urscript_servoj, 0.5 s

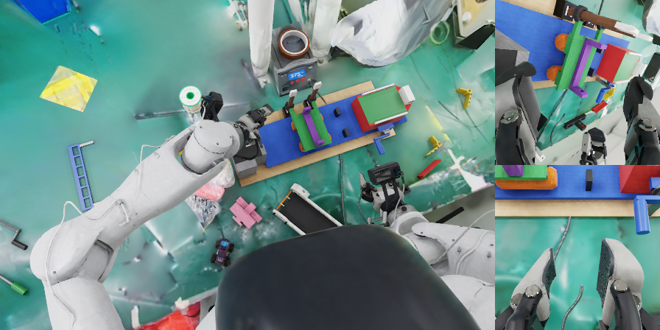R joints -25 8 -33 -133 -11 37 -27, 290 -339 122, 84 5 -55, 8 -100 3, 38. L joints 19 -69 -10 -88 -69 40 6, 485 -87 194, 38 -60 -70, 37 -60 71, 70. Camera 193 25 1044, 21 -5 -98, -25 -97 0
servoj([-0.4408, 0.1347, -0.5812, -2.3132, -0.1948, 0.6438, -0.4700]) # right
rq_move(174) # right
servoj([0.3265, -1.1962, -0.1712, -1.5282, -1.2092, 0.7037, 0.1093]) # left
rq_move(106) # left

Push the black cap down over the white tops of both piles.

servoj([-0.6680, 0.1578, -0.6350, -2.0979, -0.2123, 0.4298, -0.8580]) # right
